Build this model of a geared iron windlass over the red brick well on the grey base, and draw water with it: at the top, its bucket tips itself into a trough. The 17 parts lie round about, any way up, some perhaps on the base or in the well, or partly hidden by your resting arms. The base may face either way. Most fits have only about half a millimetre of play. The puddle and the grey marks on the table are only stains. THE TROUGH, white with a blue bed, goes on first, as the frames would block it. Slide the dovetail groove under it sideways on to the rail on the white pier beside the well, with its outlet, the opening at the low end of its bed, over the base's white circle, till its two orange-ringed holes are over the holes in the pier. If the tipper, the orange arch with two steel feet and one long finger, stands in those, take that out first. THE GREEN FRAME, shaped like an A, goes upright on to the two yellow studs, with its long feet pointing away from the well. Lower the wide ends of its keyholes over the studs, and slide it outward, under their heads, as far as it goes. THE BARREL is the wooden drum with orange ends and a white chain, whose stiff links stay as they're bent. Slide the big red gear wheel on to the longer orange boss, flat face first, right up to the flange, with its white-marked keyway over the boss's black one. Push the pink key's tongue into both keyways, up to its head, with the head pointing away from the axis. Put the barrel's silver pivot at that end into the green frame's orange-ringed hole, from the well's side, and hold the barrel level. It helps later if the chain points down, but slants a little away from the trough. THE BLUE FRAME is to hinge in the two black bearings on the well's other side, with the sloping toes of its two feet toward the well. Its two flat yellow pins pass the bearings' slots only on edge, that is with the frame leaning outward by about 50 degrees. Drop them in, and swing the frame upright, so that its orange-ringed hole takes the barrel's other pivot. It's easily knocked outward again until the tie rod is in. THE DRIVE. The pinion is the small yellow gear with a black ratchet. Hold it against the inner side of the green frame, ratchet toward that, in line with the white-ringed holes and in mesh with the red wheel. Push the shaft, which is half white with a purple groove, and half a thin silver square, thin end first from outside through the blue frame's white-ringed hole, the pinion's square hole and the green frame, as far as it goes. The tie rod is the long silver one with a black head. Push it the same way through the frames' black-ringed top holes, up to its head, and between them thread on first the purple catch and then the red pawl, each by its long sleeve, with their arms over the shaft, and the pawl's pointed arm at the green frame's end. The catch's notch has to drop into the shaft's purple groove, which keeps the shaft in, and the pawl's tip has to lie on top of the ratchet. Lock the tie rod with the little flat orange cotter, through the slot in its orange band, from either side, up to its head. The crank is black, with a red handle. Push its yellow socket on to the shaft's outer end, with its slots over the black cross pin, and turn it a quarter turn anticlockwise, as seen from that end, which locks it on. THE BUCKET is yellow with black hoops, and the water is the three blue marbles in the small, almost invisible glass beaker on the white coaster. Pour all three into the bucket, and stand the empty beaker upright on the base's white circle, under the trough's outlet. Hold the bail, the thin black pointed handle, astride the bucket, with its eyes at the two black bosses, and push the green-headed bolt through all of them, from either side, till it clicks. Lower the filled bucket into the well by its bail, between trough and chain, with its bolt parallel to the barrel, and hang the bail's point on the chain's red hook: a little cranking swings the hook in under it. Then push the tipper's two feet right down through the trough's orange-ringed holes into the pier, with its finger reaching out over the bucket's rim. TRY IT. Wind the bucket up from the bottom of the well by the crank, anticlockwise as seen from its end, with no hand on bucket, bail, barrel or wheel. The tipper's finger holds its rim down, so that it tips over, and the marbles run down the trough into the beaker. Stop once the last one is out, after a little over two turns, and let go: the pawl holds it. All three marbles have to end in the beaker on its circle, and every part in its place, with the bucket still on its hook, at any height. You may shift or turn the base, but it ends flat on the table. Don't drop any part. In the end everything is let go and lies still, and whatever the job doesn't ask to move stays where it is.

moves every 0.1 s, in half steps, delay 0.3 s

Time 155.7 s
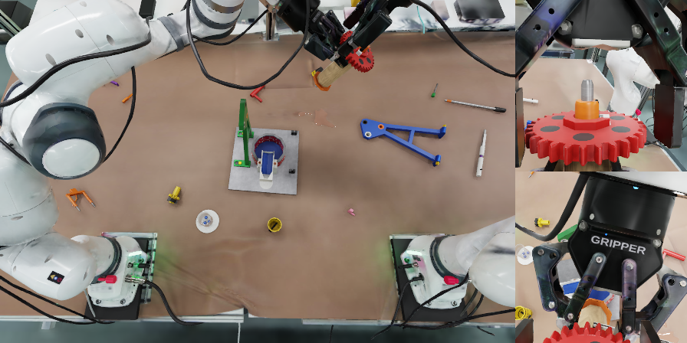C571 R542607356451587499525516596084e639565256 L548615352575544450458474413036e413593301

hold
R509486501
R521468502
R529448503
R534434503
R535422502
R534418503501502498500
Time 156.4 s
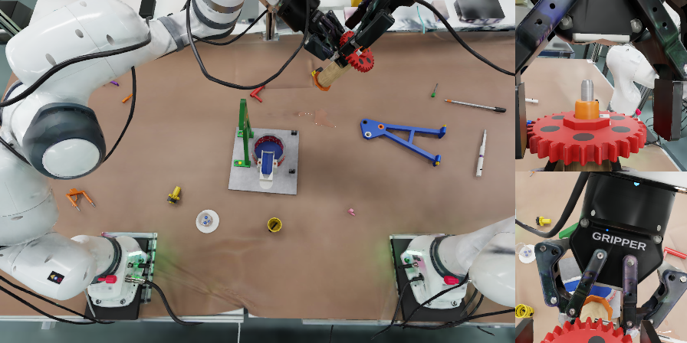C571 R543605356451587498525516595084e639565256 L548615352575544450458474413036e413593301

R539406485498504489500
R544394467496508481500
R546412449495514472500
R543434442496518466500
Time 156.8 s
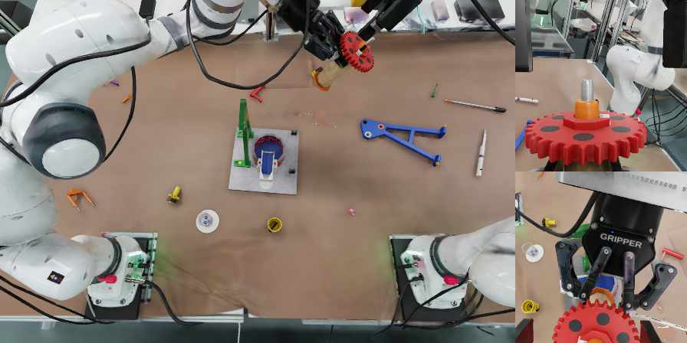C571 R548595354450587497524517596084e640565255 L548615352575544450458474413036e413593301

R538460436497518464500
R533490433497518462500
R532512430497520462500
R532526430497520462500
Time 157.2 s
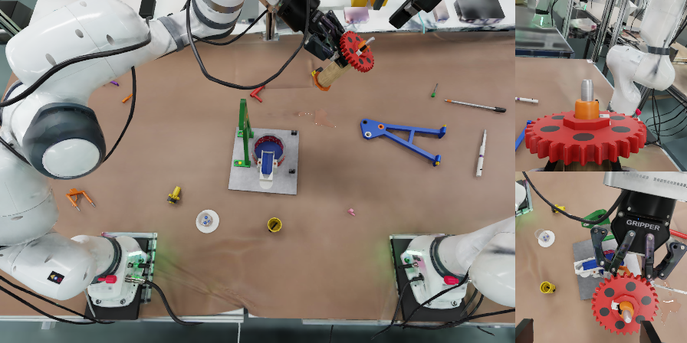C571 R554582345458590495527518595084e640565255 L548615352575544450458474413036e413593301

R526522455499516473500
R524536456499516476500
R527552456499516476500
R531568443500516471500
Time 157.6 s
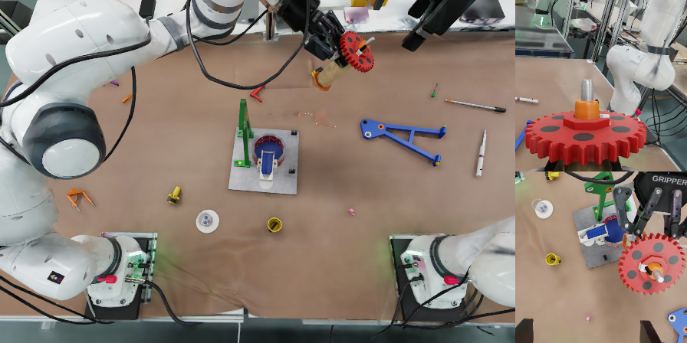C571 R558582333474596493536516592084e640565252 L548615352575544450458474413036e413593301

R524558453501514477500
R524562453503514478500
R526568457503514478500
R528580454502514475500
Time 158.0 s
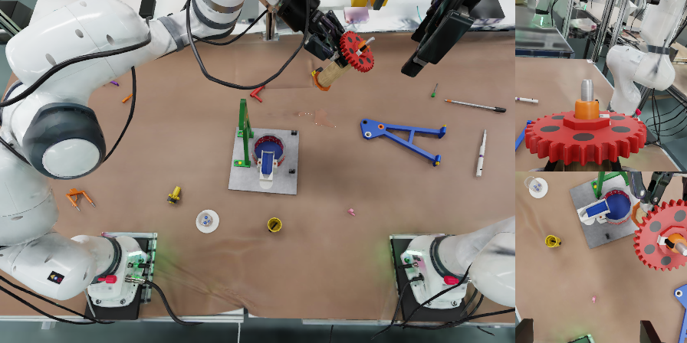C571 R561588324486598490542515590084e641565249 L548615352575544450458474413036e413593301

R523566465503512481500
R521572468505510482500
R521576473507512483500
R519586472507512483500
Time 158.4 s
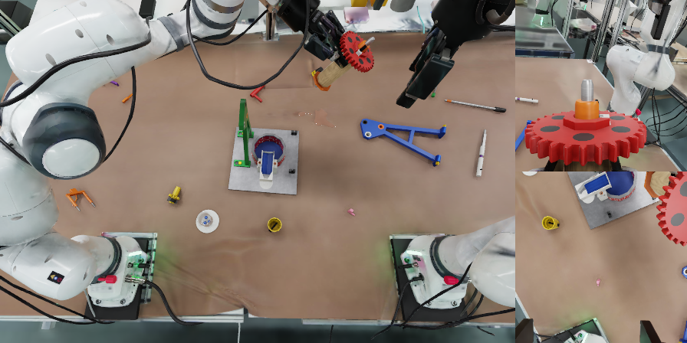C571 R563596317494599488546514588084e643565245 L548615352575544450458474413036e413593301

R514570483509510487500
R513574484511510488500
R512578486511510488500
R514588483511510488500
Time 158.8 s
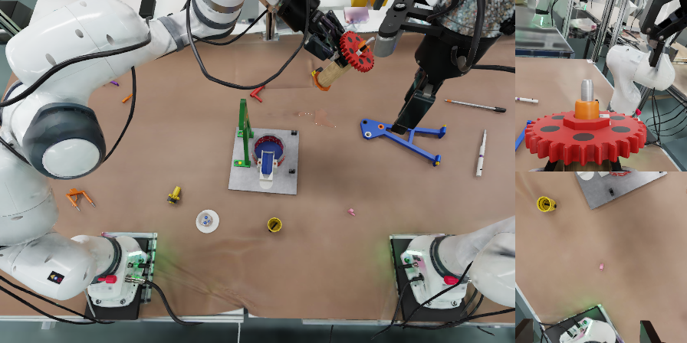C571 R565606310502599485549513586084e645566241 L548615352575544450458474413036e413593301

R512572489511508491500
R513576492511508491500
R513578492511508491500
R514588490511508491500
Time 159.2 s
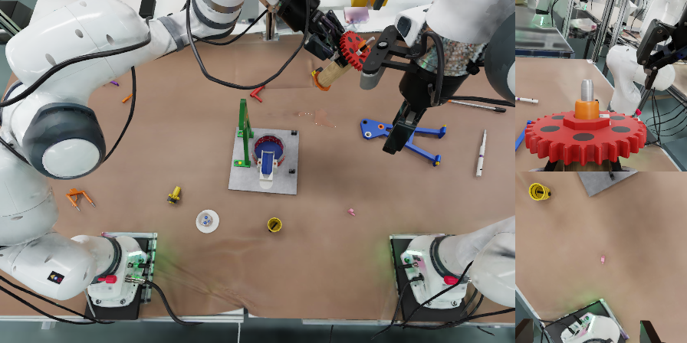C571 R566617305507598483552511585084e646566238 L548615352575544451458474413036e413593301

R511572495511506491500
R511576495513506492500
R509578497512506493500
R511588495512508493500
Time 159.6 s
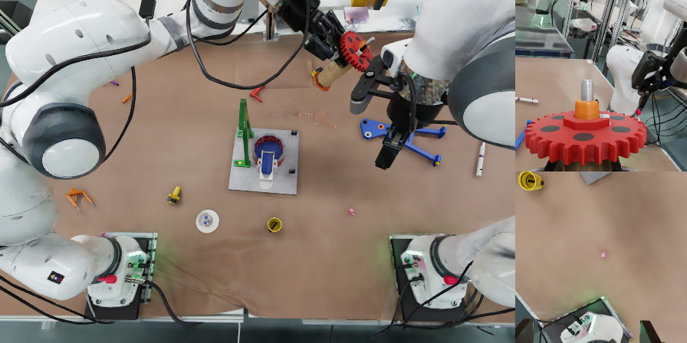C571 R568630301511598482554510584084e648567235 L548615352575544451458474413036e413593301

R508570498512506493500
R508574498512506493460
R506576499511506495460
R507586497511506495460
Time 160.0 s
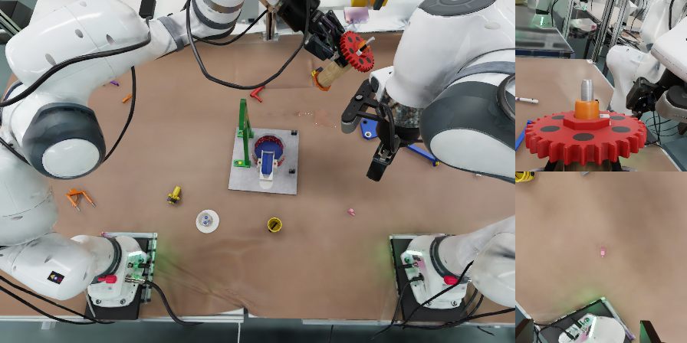C571 R569642299515597481555508583084e648567234 L548615352575544451458474413036e413593301

R504570501512504496468
R503574499509504497484
R502578501509504497492
R500590500509504497500
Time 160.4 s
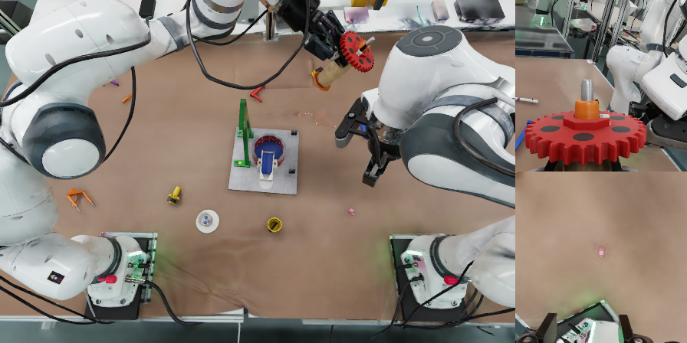C571 R570654297517597481556506582047e648567234 L548615352575544451458474413036e413593301

R498574503509504497500
R496578502507504497500
R492584504507504497500
R491594503507504497500
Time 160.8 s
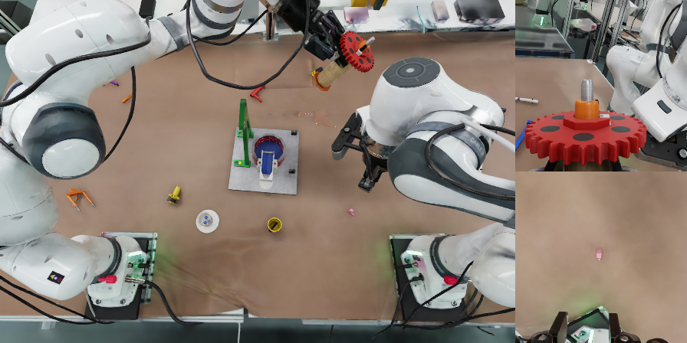C571 R571663295518597482557505582035e648567234 L548615352575544451458474413036e413593301

R489580505504504498500
R491582503504504498500
R489586505
R488596504504504498500
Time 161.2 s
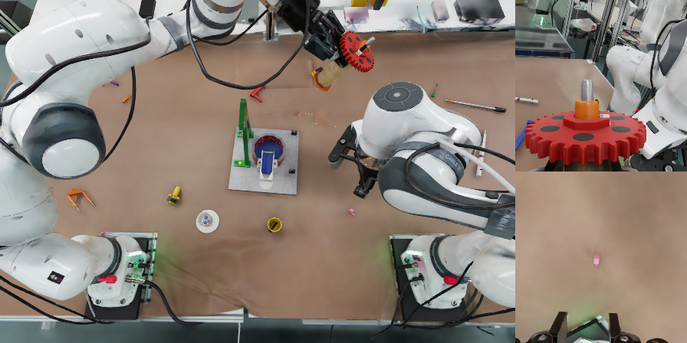C571 R573675294519597483557503582035e646567235 L548615352575544451458474413036e413593301

R488578504
R489580505
R487574508
R489574509
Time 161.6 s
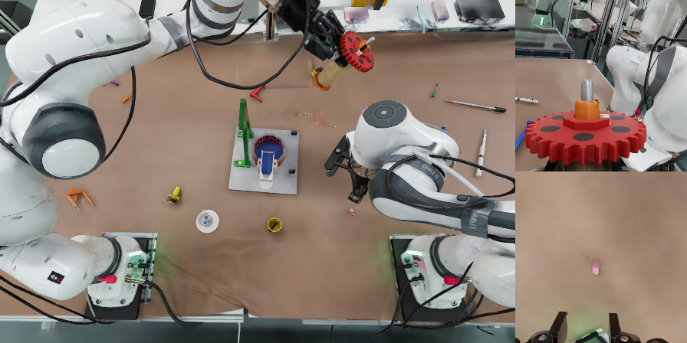C571 R573688293520596482558503581035e642566239 L548615352575544451458474413036e413593301

R491566511
R493558510506500499500
R495548511507500497500
R497540512507500497500
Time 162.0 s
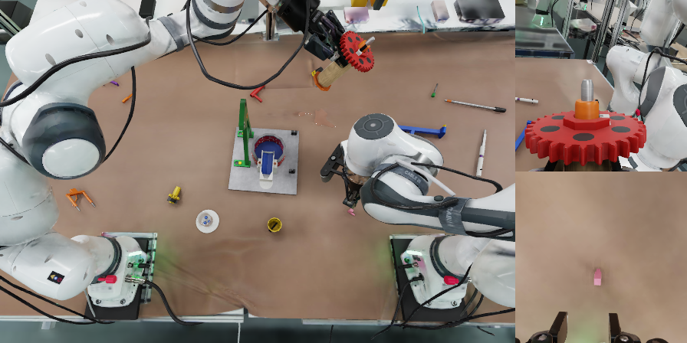C571 R573698292520596481559503581035e637565244 L548615352575544451458474413036e413593301

R497534515508500498500
R497530515508500498500
R499528516508500498500
R499528516508500498500
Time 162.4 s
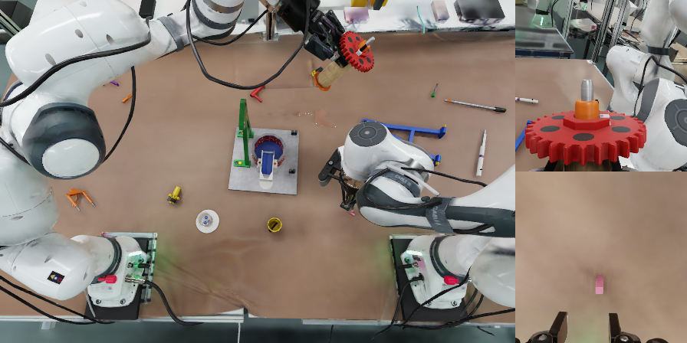C571 R573704291520596481559504581035e634565248 L548615352575544451458474413036e413593301

R499528516507500500500
R496524517507500500500
R496518517506500499500
R495514518507498497500
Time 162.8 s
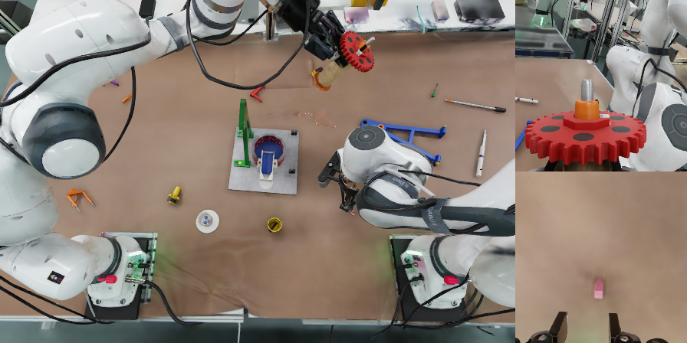C571 R573707291520596481559504581035e633565250 L548615352575544451458474413036e413593301

R495510518507498497500
R494510520507500500500
R492508519507500500500
R492508519507500500500
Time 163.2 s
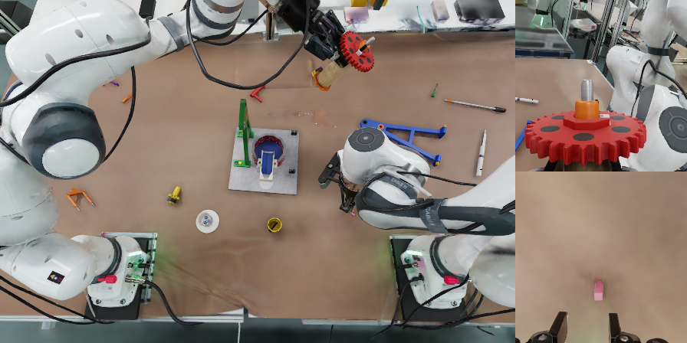C571 R574709291520596481559504581035e632565251 L548615352575544451458474413036e413593301

R493508517507500500500
R493508517507500500500
R493508517506500499500
R493508517506500499500
R493508517506500499500
R493508517506500499500
R493508517506500499500
R494508516506500499500
R495506511
R494504506
R494500506
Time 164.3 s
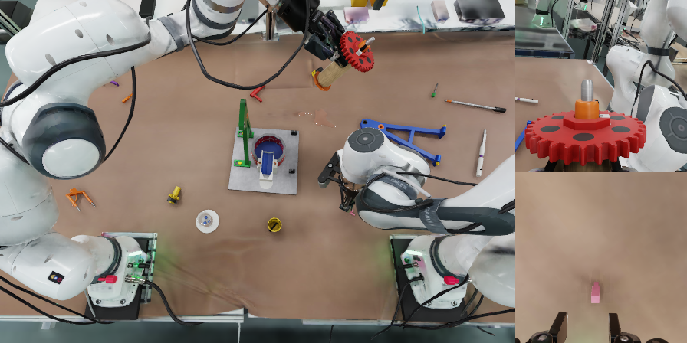C571 R574709292520596483559502581035e632565251 L548615352575544451458474413036e413593301

R494500506
R494498506
R494498506
R495498504
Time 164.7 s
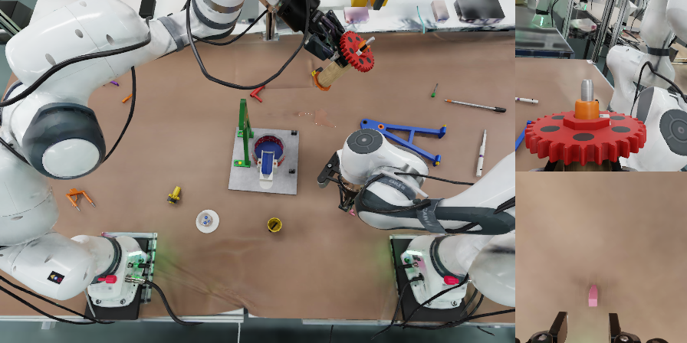C571 R574710292521596483559501581035e631565252 L548615352575544451458474413036e413593301

R495498504
R495500504
R495500504
R495504504503498499500
R495508504503494499500
R497516501
R501522498
R504528498
R507530497
R509532497
R509530497
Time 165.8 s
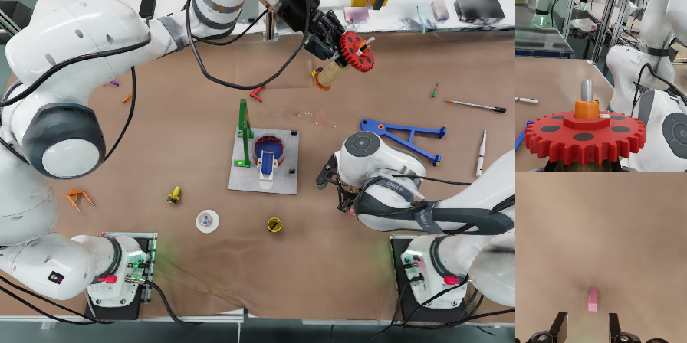C571 R573712292521597485557501582035e630565253 L548615352575544451458474413036e413593301

R509530497
R509530497
R511530495
R511530495
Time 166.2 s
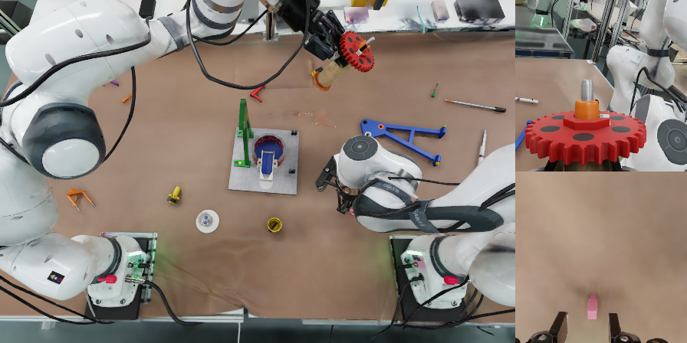C571 R574716292521596484557501582035e627566256 L548615352575544451458474413036e413593301

R511530495
R511528495
R511528495
R509526497
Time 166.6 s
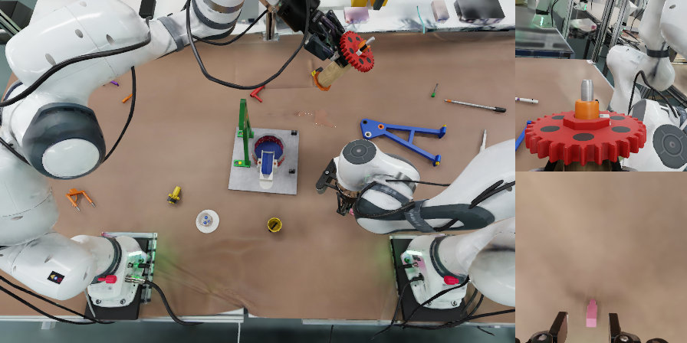C571 R574720291521596484557501582035e625566259 L548615352575544451458474413036e413593301

R509522497
R509520497
R509520497
R508514498
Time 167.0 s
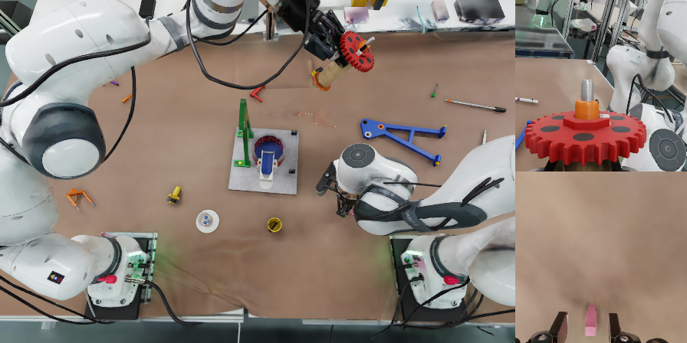C571 R575724291521596484557501582035e623567262 L548615352575544451458474413036e413593301

R508514498
R508514498
R508512498
R508508498
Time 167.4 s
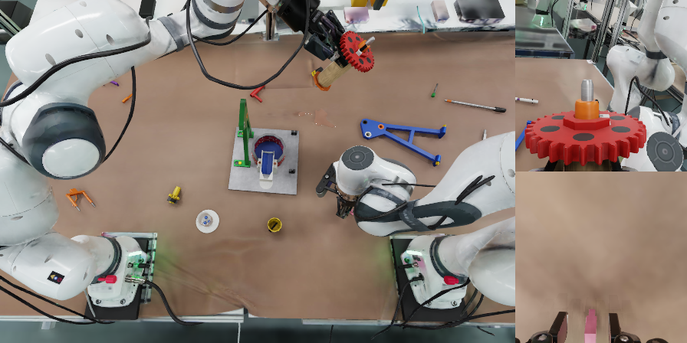C571 R576726290521596484557501582035e622568264 L548615352575544451458474413036e413593301

R507506500
R506502502
R506502502
R506502502
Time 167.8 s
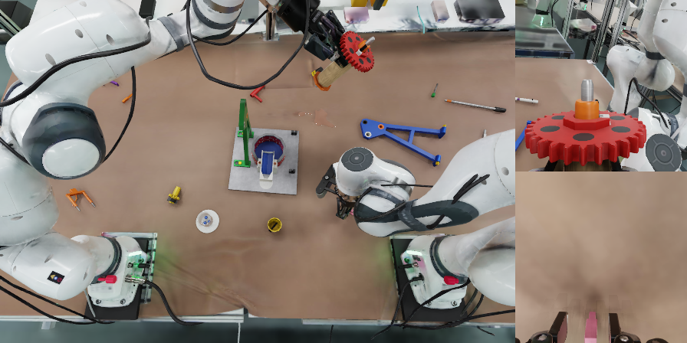C571 R576728290521596484557501582035e621568265 L548615352575544451458474413036e413593301

R506502502
R506502502
R506502502
R506502499
R506500499
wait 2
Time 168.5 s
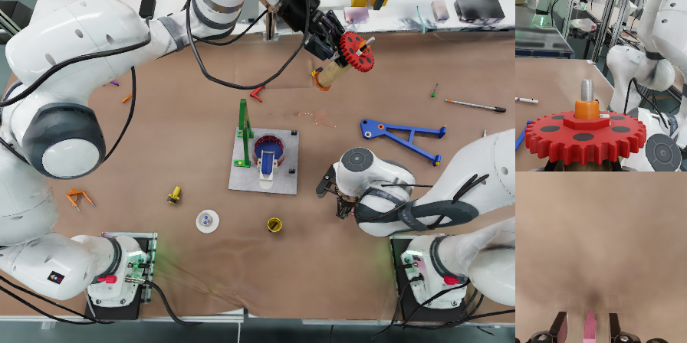C571 R576728290521596485557501582035e621568265 L548615352575544451458474413036e413593301

hold
hold
R502498501500500500464
R502498501500500500464
R502498501500500500465
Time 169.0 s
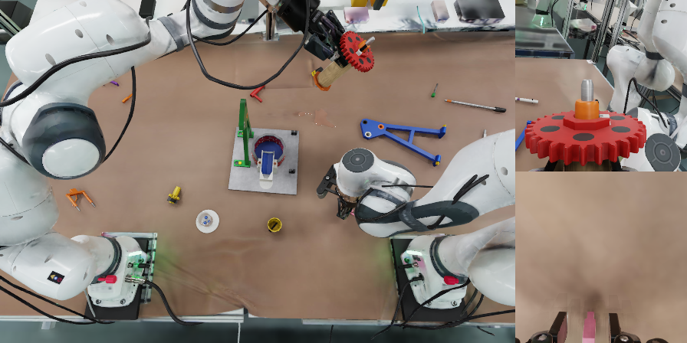C571 R577728290521596485557500582035e621568266 L548615352575544451458474413036e413593301

R500498500500500500481
R500498500500500500490
R500498500500500500490
R500498500500500500490
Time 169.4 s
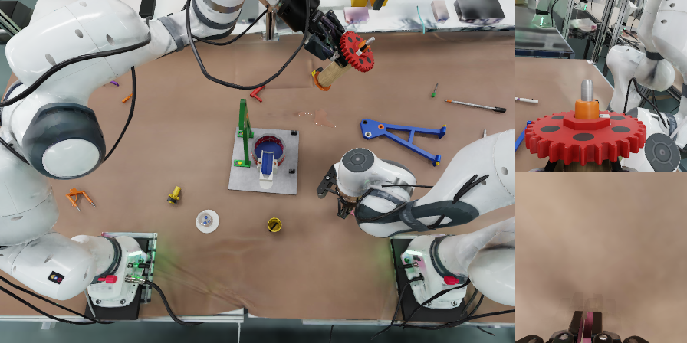C571 R577728290521596485557500582009e621568265 L548615352575544451458474413036e413593301

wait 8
R500478500
R500456500
R501426503502502501490
R499398504503504502490
R497364515510510507490
R496342521518516509490
R494328527524524514490
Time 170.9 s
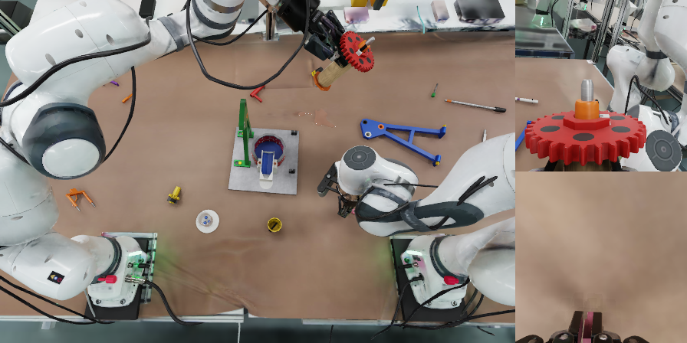C571 R577726290521596485558500581009e622567263 L548615352575544451458474413036e413593301

R493322529529530517490
R494326530533536519490
R496330531532538521490
R496338531532540521490
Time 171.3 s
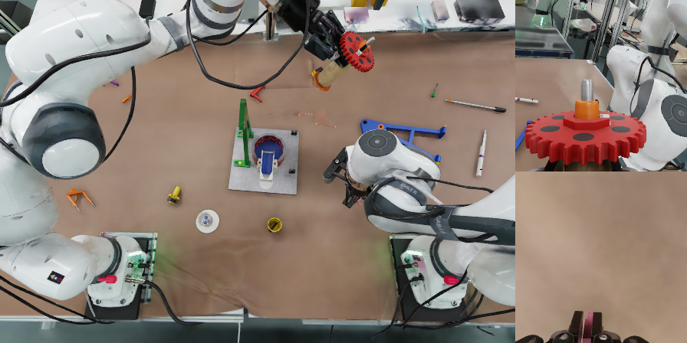C571 R576705296517598492566495575009e637566243 L548615352575544451458474413036e413593301

R495344533530540523490
R493348536529540522490
R492350540530540520491
R491354542531542518491
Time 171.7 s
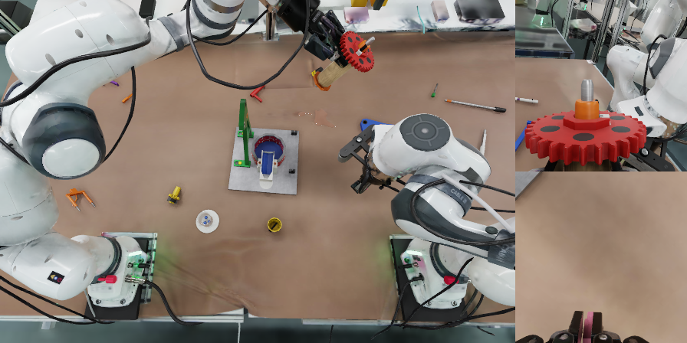C571 R575681303508599508579489560009e652571222 L548615352575544451458474413036e413593301

R493356543532542517491
R494358544532540517491
R496360545533540515490
R498362547532540514490
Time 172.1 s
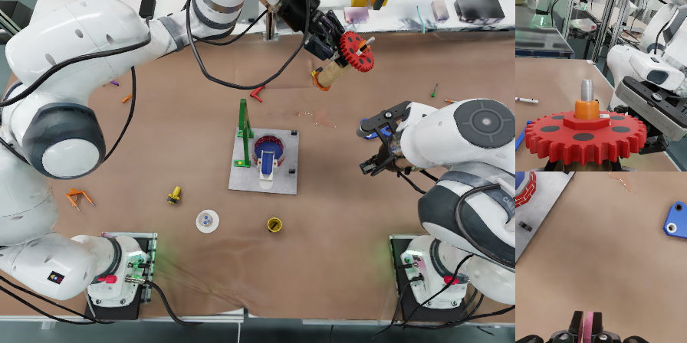C571 R573660310499597524591491540009e657579209 L548615352575544451458474413036e413593301

R498364547532542514490
R496366545532542514490
R496368545533542515490
R493370546533542515491
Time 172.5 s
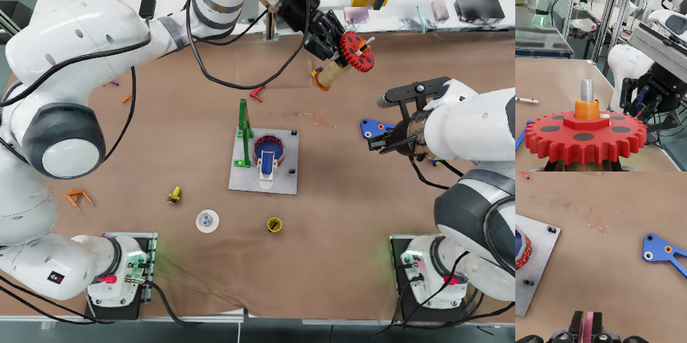C571 R572641317497591541598495519009e654584201 L548615352575544451458474413036e413593301

R493372546533542515490
R491372549535540516491
R490374551535540516490
R487376552537540517490
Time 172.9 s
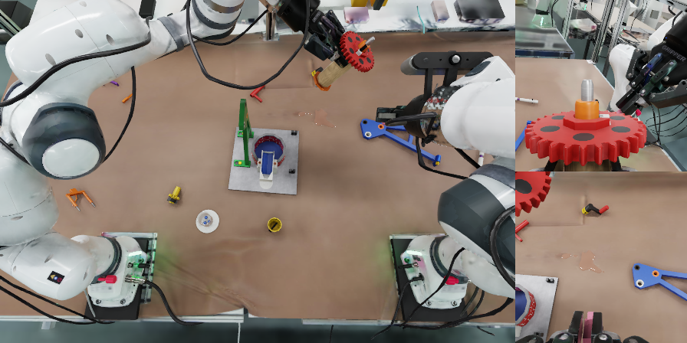C571 R571624325500583556600502497009e647586197 L548615352575544451458474413036e413593301

R487378552537540517490
R484380552537540517490
R484382552537540517491
R483390551537540517490
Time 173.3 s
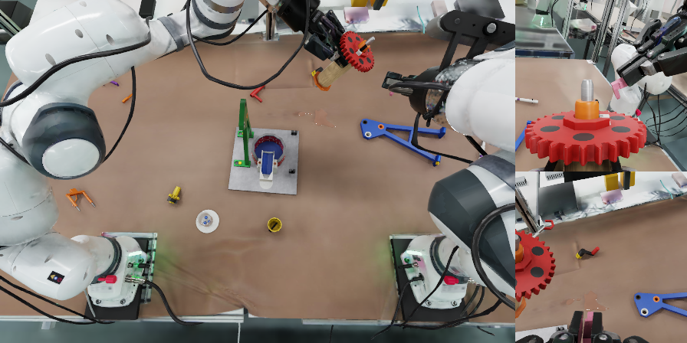C571 R570609331506574567597511480009e638588194 L548615352575544451458474413036e413593301

R482396548537538517490
R481412543533534515490
R483424537530532513490
R480448530527528511490
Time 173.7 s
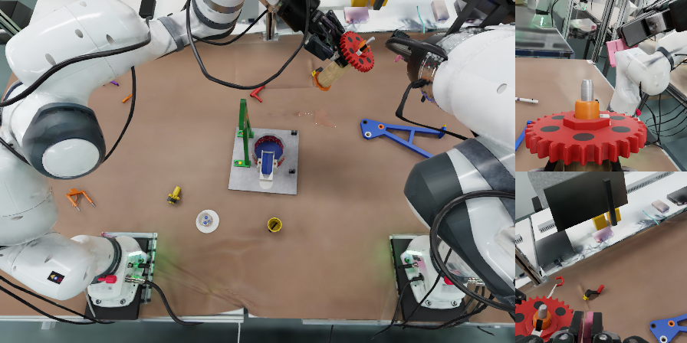C571 R567594340516561578588526461009e623589195 L548615352575544451458474413036e413593301

R478466526523522508490
R483476515517516507490
R487482508514510504490
R490484501509504504490
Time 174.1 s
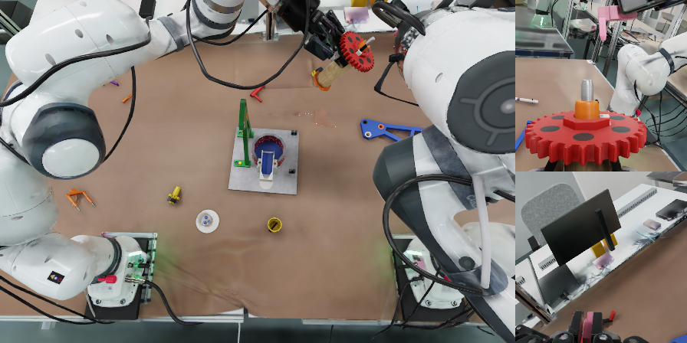C571 R564587345525552582579537452009e612591197 L548615352575544451458474413036e413593301

R489486498508502503490
R489488498508500503490
R491490499508500503490
R490494501506500502490
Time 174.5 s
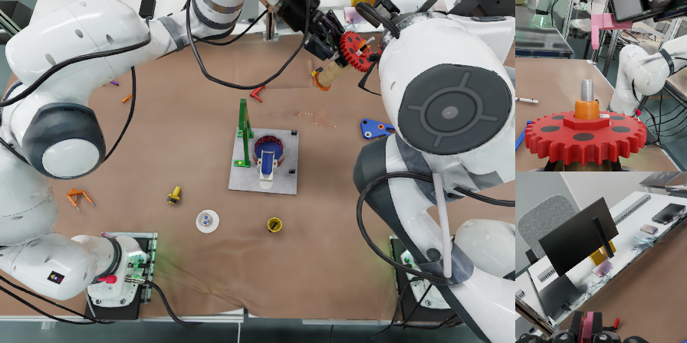C571 R562589347529549582576540449009e607593198 L548615352575544451458474413036e413593301

R494492501506500502490
R499488502506500502490
R502484501506500502490
R502480501506500502490
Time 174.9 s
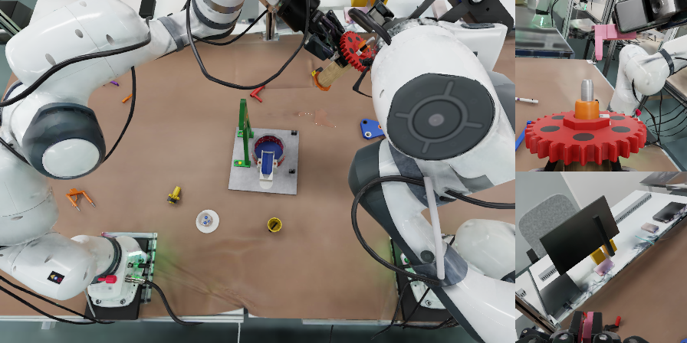C571 R560590347529549582576541449009e607593198 L548615352575544451458474413036e413593301

R502480501506500502490
R502480501506500502490
R502480501506500502490
R502480501506500502490
R503482499506500502491
R502484497
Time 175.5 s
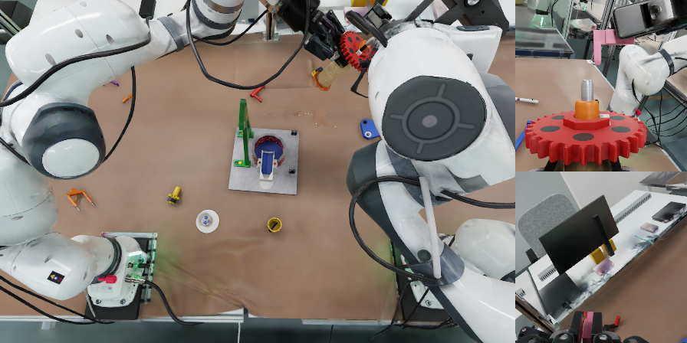C571 R560591347529549582576541449009e606593198 L548615352575544450458474413036e413593301

R502490497
R502494497
R503496499
hold
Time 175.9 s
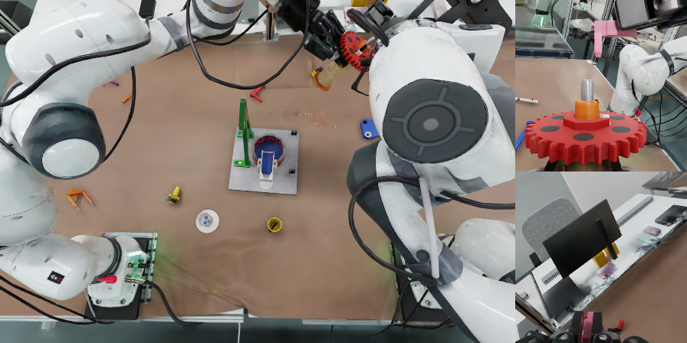C571 R560589347529547583576542450009e606594198 L548615352575544450458474413036e413593301

hold
hold
hold
hold
hold
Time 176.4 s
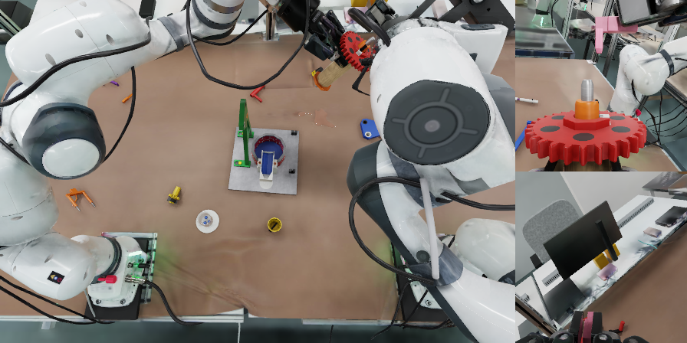C571 R560588347529546584576542450009e606594198 L548615352575544450458474413036e413593301

R498502496
R494510498
R489518498500500500491
R489518498
R487522498
R487522498
R487518498502502501491
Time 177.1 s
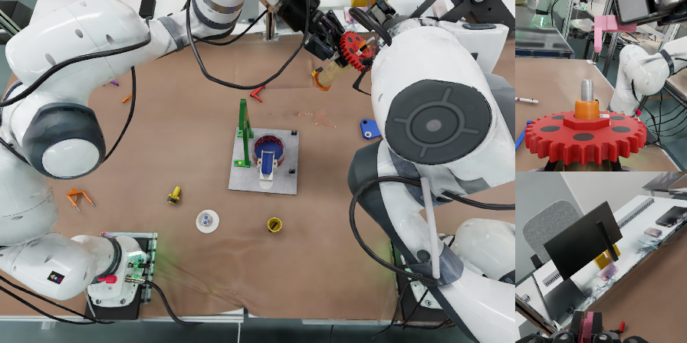C571 R560589347529546584576542450009e606594198 L548615352575544451458474413036e413593301

R487518498
R487516498
R488516499
R488516499
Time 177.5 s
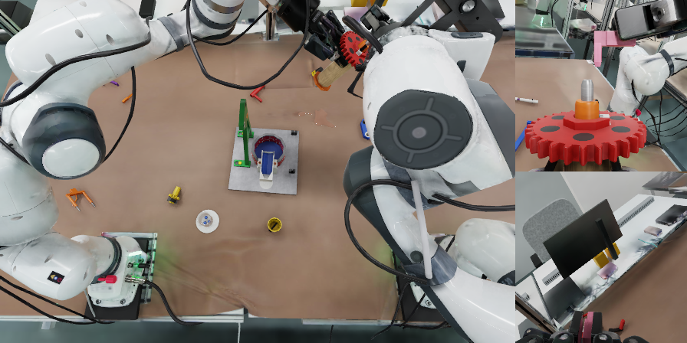C571 R559591347529546584576543450009e605595197 L548615352575544450458474413036e413593301

R490512501
R493510500
R493506500
R494504501
